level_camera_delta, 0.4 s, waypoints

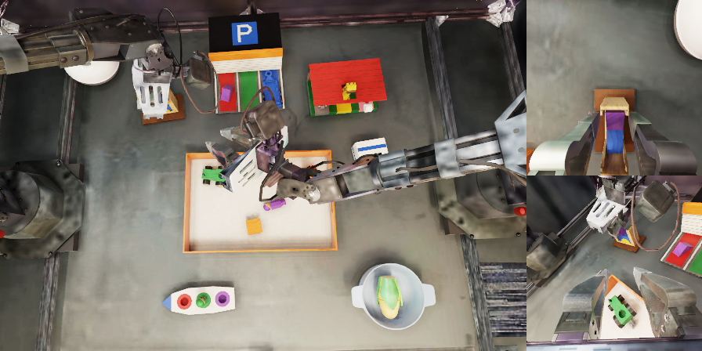R -93 592 203, -79 36 50, 61 37 70, 33. L -258 674 317, -26 96 -4, -16 0 99, 32. Camera 725, -2 98 22, 100 2 0

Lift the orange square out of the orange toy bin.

R500495491497502495515 L500500500500501500501
